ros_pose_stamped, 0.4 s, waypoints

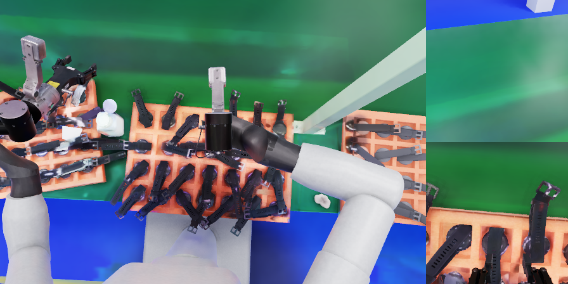R 425 -73 89, 27 1 -96, 5 -100 1, 40. L 566 314 148, 77 -24 -59, -28 -96 3, 71. Camera 244 -70 1010, 13 1 -99, 3 -100 0
right_pose: {position: {x: 0.4249, y: -0.0728, z: 0.0888}, orientation: {x: -0.990, y: -0.027, z: -0.136, w: 0.001}}
right_gripper: {position: 0.0396}
left_pose: {position: {x: 0.5656, y: 0.3138, z: 0.1484}, orientation: {x: 0.883, y: -0.121, z: 0.448, w: 0.076}}
left_gripper: {position: 0.0706}

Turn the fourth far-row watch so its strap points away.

right_pose: {position: {x: 0.4092, y: -0.0525, z: 0.0755}, orientation: {x: -0.991, y: -0.020, z: -0.136, w: 0.001}}
right_gripper: {position: 0.0402}
